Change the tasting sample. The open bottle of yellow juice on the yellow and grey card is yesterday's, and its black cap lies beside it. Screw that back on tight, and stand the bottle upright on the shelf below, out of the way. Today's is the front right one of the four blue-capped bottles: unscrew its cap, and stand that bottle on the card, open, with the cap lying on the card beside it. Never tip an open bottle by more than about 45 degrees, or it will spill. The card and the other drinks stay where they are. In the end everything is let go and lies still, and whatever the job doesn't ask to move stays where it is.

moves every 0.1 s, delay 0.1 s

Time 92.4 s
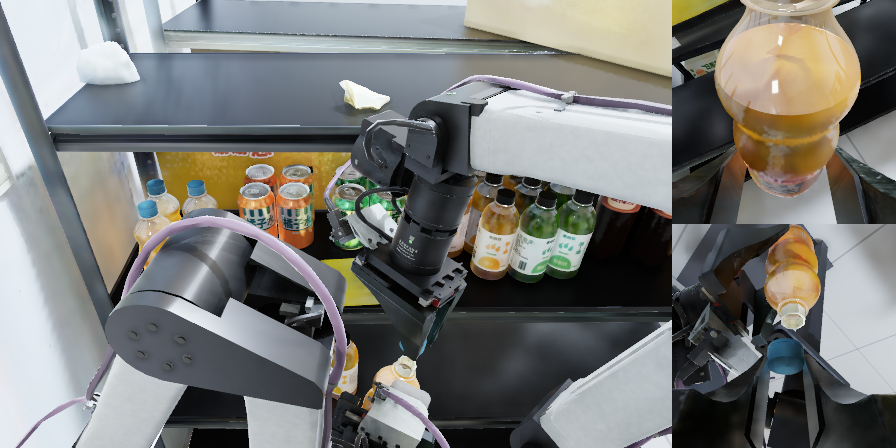C535 R521606341479598494560517578027 L515643342535519592590518461061

R503502506520417503490
R504508520519436496490
R505515533518455489490
R505517531514474488490
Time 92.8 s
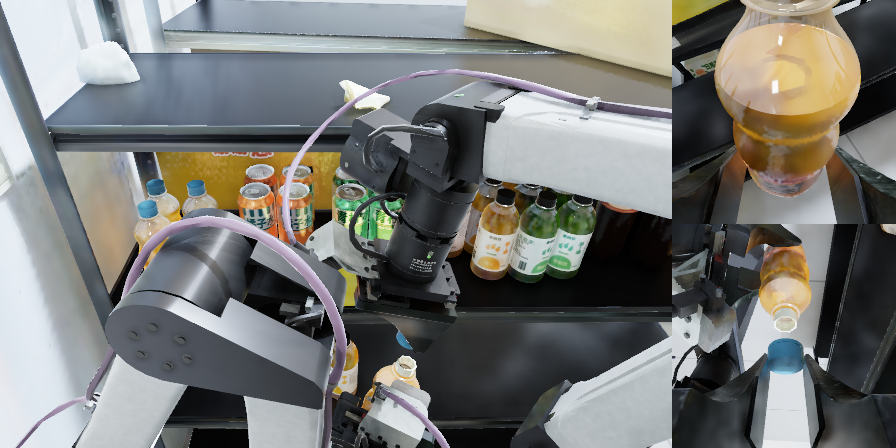C535 R520605342476597496498503600027 L515643342535519592590518461061

R503521538514481487490
R501522544516483487490
R500520538514487489490
R499521541515487488490
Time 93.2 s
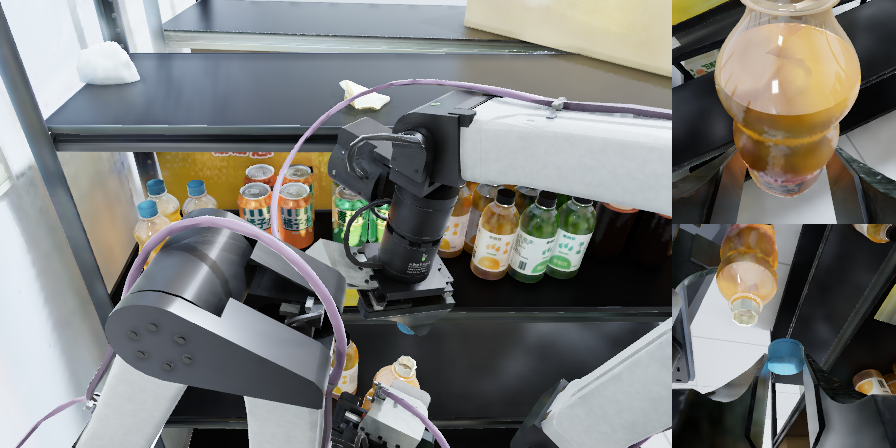C535 R521608351487599505472491596027 L515643342535519592590518461061

R499522545517487488490
R500520537514490489490
R500522541516489489490
R499522546518488488490
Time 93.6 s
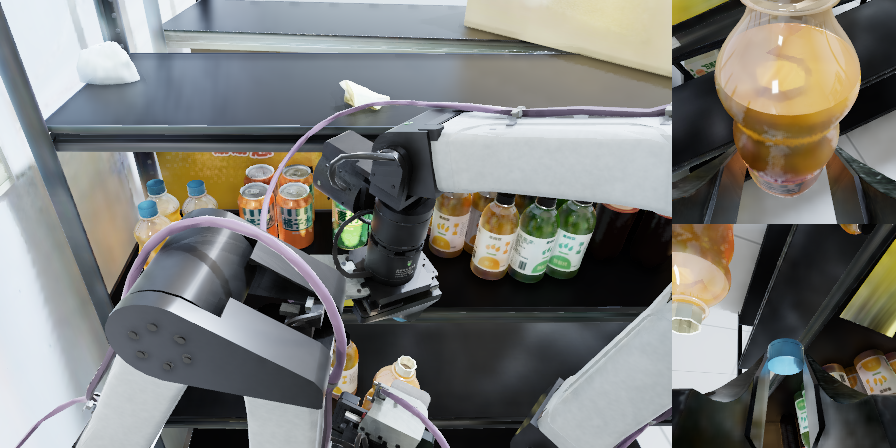C535 R521613361493599515460483590027 L515643342535519592590518461061

R500520538515491489490
R500521541516491488490
R500520544519489488490
R501524550521487486490
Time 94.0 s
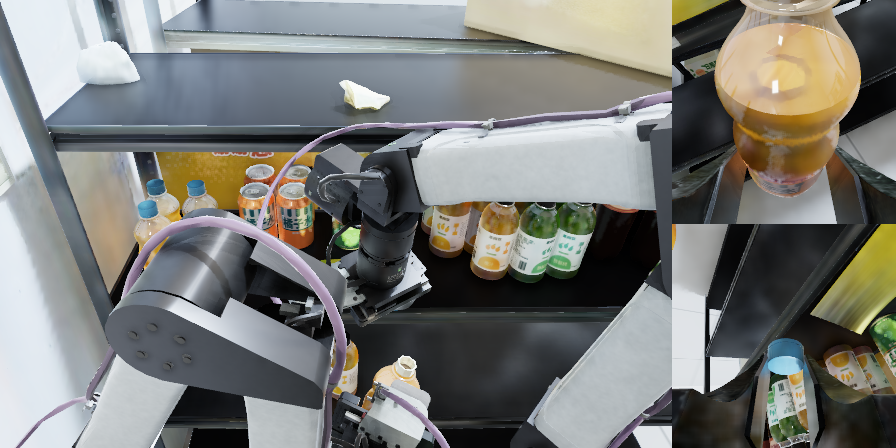C535 R520617370499596527449476583027 L515643342535519592590518461061

R502525552522487484490
R503520554522487485490
R503515551521488486490
R504510544519489488490
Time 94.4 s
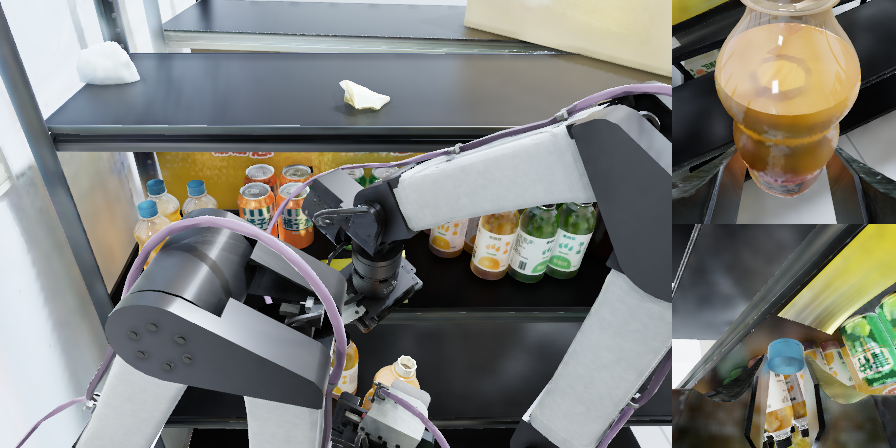C535 R520624382505591542436471571027 L515643342535519592590518461061

R503507538516491489490
R504506532514493490490
R505506528511495491490
R506506523510496492490
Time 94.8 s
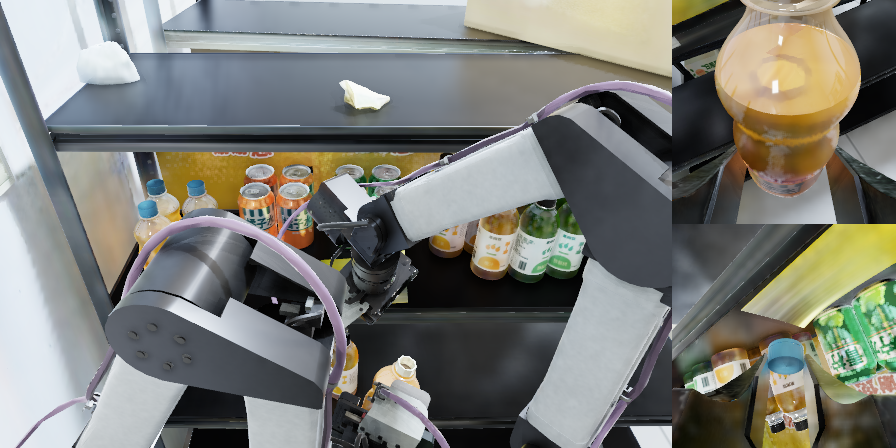C535 R520626391506585552428468562027 L515643342535519592590518461061

R507506519508497492490
R507507516507498492490
R507508514507498493490
R507509514506499493490
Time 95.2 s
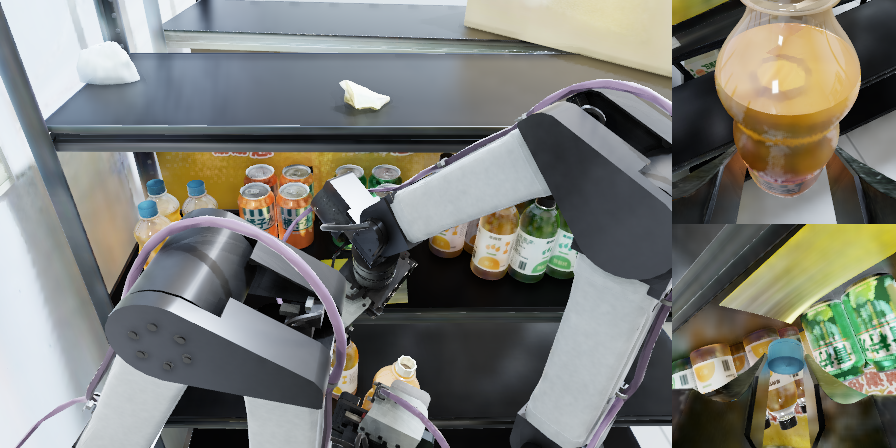C535 R520625396507582557423468555027 L515643342535519592590518461061

R508508512506499493490
R507508510505500494490
R507507507505501495490
R507507505504502496490
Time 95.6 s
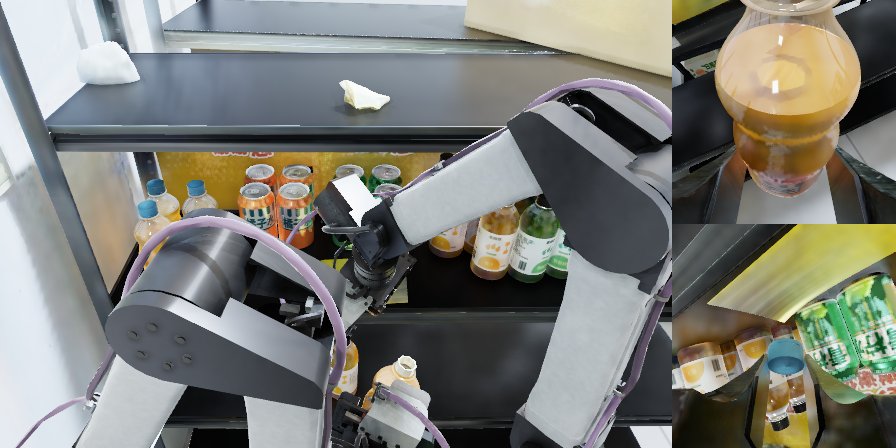C535 R520626399507580560421468552027 L515643342535519592590518461061

R508508503503502496490
R508509503503502496490
R508509503503503496490
R507507502502502496490
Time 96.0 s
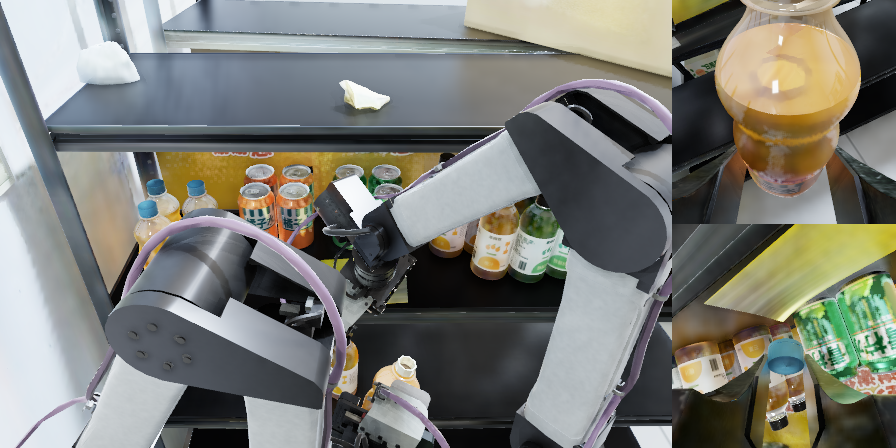C535 R521626399507579560421468552027 L515643342535519592590518461061

R503502503502502498490
R501498502
hold
hold
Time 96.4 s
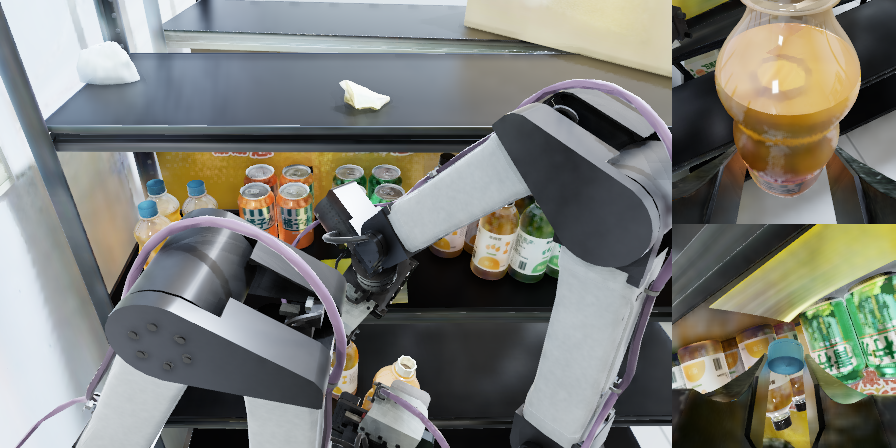C535 R522628400511578562421469553027 L515643342535519592590518461061

hold
hold
R499507499
R499512498
R499515498
